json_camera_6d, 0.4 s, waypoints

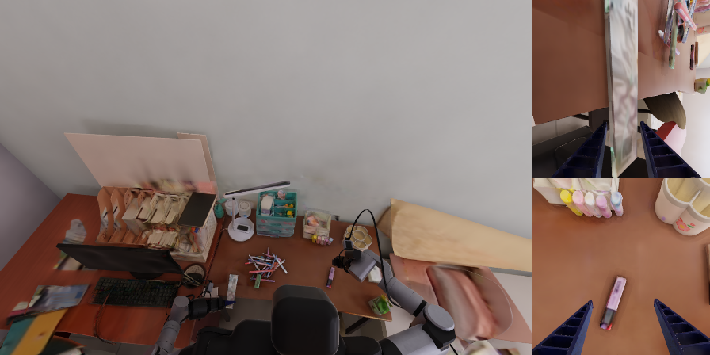R 392 442 1164, -1 26 97, 100 7 -1, 69. L -179 659 1179, 79 13 61, 57 -54 -62, 39. Camera 1300, 1 -68 -73
{"right": {"position": [0.392, 0.442, 1.164], "rotation": [0.072, -0.962, 0.262, 0.997, 0.072, -0.007], "gripper": 0.069}, "left": {"position": [-0.179, 0.659, 1.179], "rotation": [-0.251, -0.830, 0.498, 0.566, -0.543, -0.620], "gripper": 0.039}}

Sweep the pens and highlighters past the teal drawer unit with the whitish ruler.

{"right": {"position": [0.392, 0.442, 1.164], "rotation": [0.072, -0.962, 0.262, 0.997, 0.072, -0.008], "gripper": 0.070}, "left": {"position": [-0.179, 0.657, 1.180], "rotation": [-0.251, -0.830, 0.498, 0.565, -0.543, -0.621], "gripper": 0.030}}
